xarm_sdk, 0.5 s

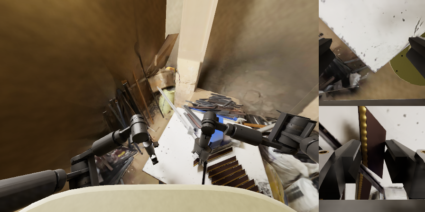R 445 -262 142, 6 -11 -99, 88 47 0, 27. L 451 32 194, 7 -16 -98, -92 -39 0, 78. Base. Camera 113 -1 840, 80 -1 -60, -1 -100 1
right.set_servo_cartesian([444.7, -261.6, 141.5, -180.0, 7.2, 117.9])
right.set_gripper_position(297)
left.set_servo_cartesian([450.5, 32.5, 193.6, 179.8, -10.1, -66.9])
left.set_gripper_position(850)
base.move(0.0, 0.0, 0.0)

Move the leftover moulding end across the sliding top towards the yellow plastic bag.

right.set_servo_cartesian([444.6, -261.2, 171.1, -179.9, 7.2, 117.9])
right.set_gripper_position(208)
left.set_servo_cartesian([450.5, 32.3, 193.6, 179.8, -10.1, -66.9])
